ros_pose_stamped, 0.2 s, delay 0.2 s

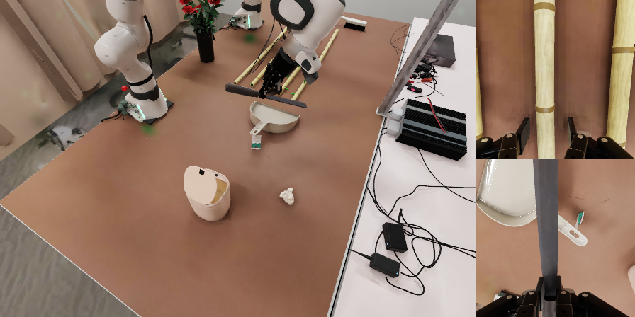R 541 -448 244, -42 -17 -89, 57 -82 -11, 17. L 415 333 14, -2 1 -100, -100 -2 2, 48. Camera 817 -1084 770, -32 52 -79, 87 49 -3
right_pose: {position: {x: 0.5407, y: -0.4484, z: 0.2443}, orientation: {x: 0.923, y: 0.303, z: -0.235, w: 0.016}}
right_gripper: {position: 0.0171}
left_pose: {position: {x: 0.4148, y: 0.3325, z: 0.0142}, orientation: {x: 0.715, y: -0.699, z: -0.009, w: 0.003}}
left_gripper: {position: 0.0482}

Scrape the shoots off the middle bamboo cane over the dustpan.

right_pose: {position: {x: 0.5408, y: -0.4484, z: 0.2441}, orientation: {x: 0.924, y: 0.303, z: -0.234, w: 0.016}}
right_gripper: {position: 0.0004}
left_pose: {position: {x: 0.4176, y: 0.3317, z: 0.0141}, orientation: {x: 0.718, y: -0.696, z: -0.002, w: 0.000}}
left_gripper: {position: 0.0445}
